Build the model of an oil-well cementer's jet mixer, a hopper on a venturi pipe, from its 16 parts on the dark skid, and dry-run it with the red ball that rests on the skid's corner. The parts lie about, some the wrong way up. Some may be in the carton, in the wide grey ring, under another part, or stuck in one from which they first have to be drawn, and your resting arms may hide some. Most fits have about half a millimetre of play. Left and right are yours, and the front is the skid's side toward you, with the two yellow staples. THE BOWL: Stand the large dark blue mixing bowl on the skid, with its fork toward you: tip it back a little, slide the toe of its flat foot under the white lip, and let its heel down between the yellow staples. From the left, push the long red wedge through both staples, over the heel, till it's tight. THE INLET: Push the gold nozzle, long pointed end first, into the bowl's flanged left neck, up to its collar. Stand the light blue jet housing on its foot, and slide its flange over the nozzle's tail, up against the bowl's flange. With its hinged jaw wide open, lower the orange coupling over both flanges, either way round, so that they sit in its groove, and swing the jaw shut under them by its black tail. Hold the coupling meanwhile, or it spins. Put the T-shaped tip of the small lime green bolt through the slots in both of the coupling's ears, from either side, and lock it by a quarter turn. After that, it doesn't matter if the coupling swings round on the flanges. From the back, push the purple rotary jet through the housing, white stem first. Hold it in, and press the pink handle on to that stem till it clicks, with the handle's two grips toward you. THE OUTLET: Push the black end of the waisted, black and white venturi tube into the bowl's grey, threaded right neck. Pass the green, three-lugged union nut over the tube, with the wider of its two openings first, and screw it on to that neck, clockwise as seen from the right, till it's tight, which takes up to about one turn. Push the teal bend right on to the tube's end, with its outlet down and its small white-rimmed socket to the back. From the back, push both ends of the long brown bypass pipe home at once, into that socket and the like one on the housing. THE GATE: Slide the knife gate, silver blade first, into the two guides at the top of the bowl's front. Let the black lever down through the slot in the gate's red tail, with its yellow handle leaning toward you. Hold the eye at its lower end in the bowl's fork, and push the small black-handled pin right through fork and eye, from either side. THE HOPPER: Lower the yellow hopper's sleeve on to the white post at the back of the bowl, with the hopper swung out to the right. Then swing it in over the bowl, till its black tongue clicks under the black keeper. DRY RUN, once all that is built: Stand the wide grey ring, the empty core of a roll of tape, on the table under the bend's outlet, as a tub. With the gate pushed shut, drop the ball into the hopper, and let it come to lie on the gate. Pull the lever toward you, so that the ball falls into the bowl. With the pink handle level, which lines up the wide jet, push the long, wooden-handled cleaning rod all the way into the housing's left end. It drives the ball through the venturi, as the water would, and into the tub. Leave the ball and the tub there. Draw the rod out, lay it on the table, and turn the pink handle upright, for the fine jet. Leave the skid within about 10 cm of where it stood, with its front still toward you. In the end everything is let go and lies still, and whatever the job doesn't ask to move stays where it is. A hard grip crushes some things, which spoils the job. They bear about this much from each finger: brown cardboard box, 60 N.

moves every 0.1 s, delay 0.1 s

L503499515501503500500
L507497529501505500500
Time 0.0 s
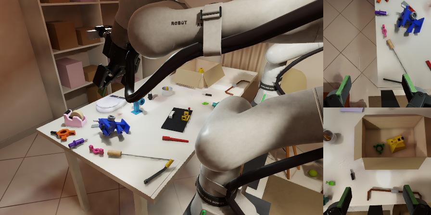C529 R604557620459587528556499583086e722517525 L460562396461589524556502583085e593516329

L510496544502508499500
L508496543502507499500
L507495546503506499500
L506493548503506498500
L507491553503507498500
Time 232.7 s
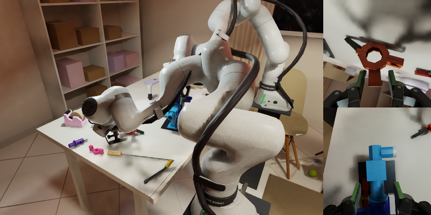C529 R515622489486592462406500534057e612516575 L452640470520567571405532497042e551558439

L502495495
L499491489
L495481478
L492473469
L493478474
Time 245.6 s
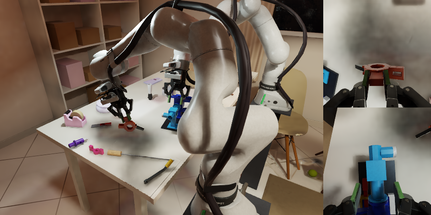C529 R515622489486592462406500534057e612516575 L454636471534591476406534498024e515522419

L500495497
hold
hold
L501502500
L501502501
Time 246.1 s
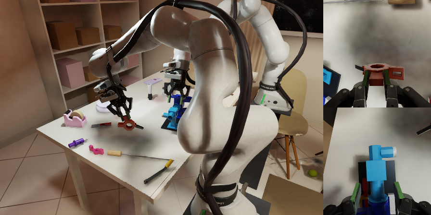C529 R515622489486592462406500534057e612516575 L454633470534591475406534498024e515521418

L501502501
hold
L499502500
L499502499
L499502499
L499502499
L499502499
L499502499
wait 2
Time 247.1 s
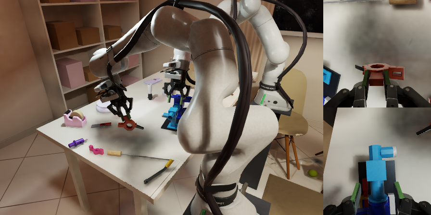C529 R515622489487592462406500534057e612516575 L454634470533591474406534497024e516521418

hold
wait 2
R497493502498506496460 L504489498503508503490
R495487505496513492460 L508479495505515505490
R492481508495518488460 L514468492507522506490
R489477511494521487460 L520460490509526505490
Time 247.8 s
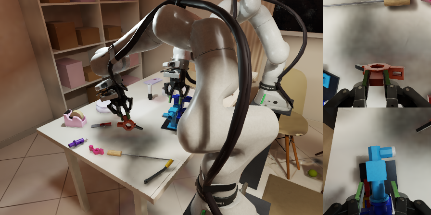C529 R514621490488591461408505540041e613516574 L453632470528592472405530504024e518519417

R489476511494522486464 L523457487510527504490
R489476510493522485472 L523458484511528504490
R490477510493522484481 L524460483512528504490
R490477509493522484490 L524461482512528504490
R490477509494522483500 L526461483511529503490
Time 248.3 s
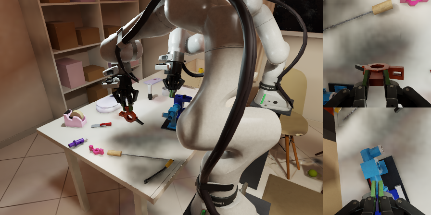C529 R511613493492590457422521559002e614514575 L457619468512595473408521534024e526506407

R490478510494522483500 L526461483511529503490
R490478510495523483500 L526462485512529503490
R489479512495523483500 L525462485512529503490
R489480513496522482500 L525462485512529503490
R488480513496522482500 L525462486512529504490
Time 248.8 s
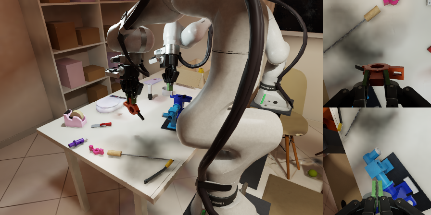C529 R508604496497587451449541576000e614514575 L463604463495598481426509567024e530494383

R488481512496522482500 L526462487512530504490
R487481511496522482500 L527462488512530504490
R488482510497522481500 L529463489511530504490
R487482510497521481500 L529464490510530505490
R487483510497521480500 L531469491509530506490
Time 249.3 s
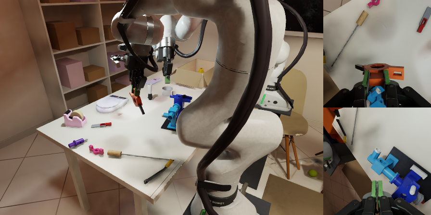C529 R505596500501585447477552582000e614514575 L469593459485599493449499586024e529490361

R486483510497521480500 L532472493508530507490
R488491507497516485500 L535478494507530509490
R490499504498510490500 L536482496506529510490
R493506502499505494500 L539487497504529511490
R494509501499503495500 L540490499503528512490
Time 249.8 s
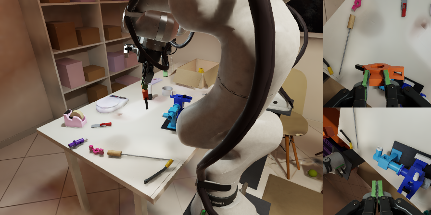C529 R502588503505583444504556583000e613515574 L480583458473596507485489598024e529492341

R494509501499503496500 L540493501501528513490
R494509501499502496500 L540495503500527514490
R494508502499502497500 L540496506499527515490
R496506501 L540497509499527515490
R497503501 L539496512498526515490
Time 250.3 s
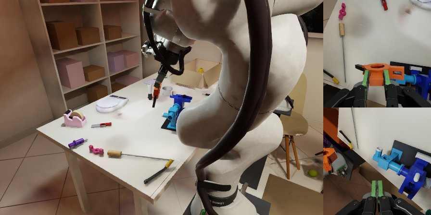C529 R501590503506582443508557582000e611517574 L494582459461591516519491598024e530494333

L537496513497526516490
L535496516496525516490
R501498501 L534496519495525517490
R501499502 L532498522494524517490
R502500502 L531499526493523518490
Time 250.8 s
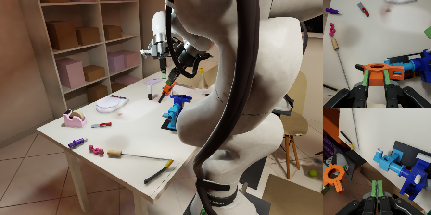C529 R500590502506581442509558581000e610518574 L508581464449582526548502588024e532494333

R502500502 L528502530492522518490
R502500501 L525502533491522519490
R502500501 L521502538490521520490
R502500501 L519502542490520520490
R502500501 L516503545489519520490
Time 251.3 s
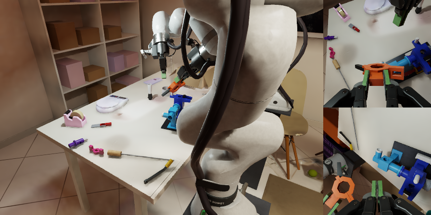C529 R500590503506582442509557582000e610518574 L517582473439572534566523571024e535491342

R502500501 L514504547488518521490
R502500501 L511505545488516520490
R502500501 L509504541489514518490
R502500501 L507503536491511516490
R502501501 L504500526493508512490
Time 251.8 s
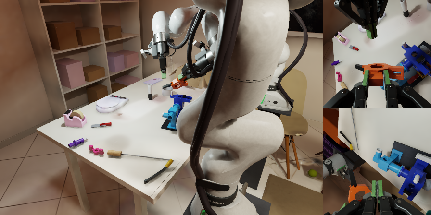C529 R500590503506582443509557582000e610518574 L522584485432562540572544554024e539489356

L504498522494506510490
L503497519495506509490
L503496517495505509490
L503497516495505508490
L503497515495504508490
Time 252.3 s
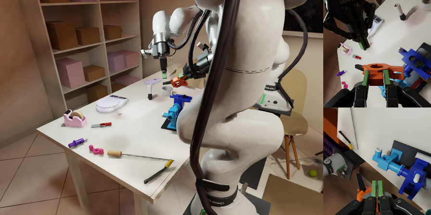C529 R501590503507582443509556582000e611518574 L523585492429556543571556544024e542489365

L503498515496504508490
L503498515496504508490
L503498513497503506490
L502497510497502505490
L501496507498501504490
